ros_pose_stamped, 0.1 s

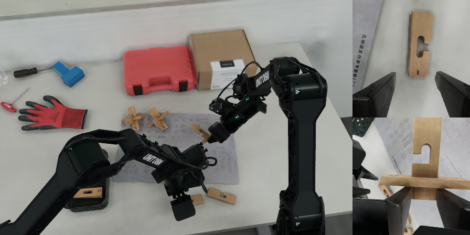R 335 -190 123, -13 59 -80, 65 -55 -52, 28. L 178 -63 54, -4 -13 -99, -97 -22 7, 43. Camera -136 -28 949, 56 -5 -83, -9 -100 0
right_pose: {position: {x: 0.3347, y: -0.1895, z: 0.1227}, orientation: {x: -0.879, y: -0.353, z: -0.050, w: 0.315}}
right_gripper: {position: 0.0282}
left_pose: {position: {x: 0.1784, y: -0.0631, z: 0.0540}, orientation: {x: 0.781, y: -0.621, z: 0.025, w: 0.062}}
left_gripper: {position: 0.0428}

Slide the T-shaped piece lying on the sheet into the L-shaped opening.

right_gripper: {position: 0.0000}
left_pose: {position: {x: 0.1745, y: -0.0656, z: 0.0492}, orientation: {x: 0.771, y: -0.634, z: 0.025, w: 0.045}}
left_gripper: {position: 0.0431}
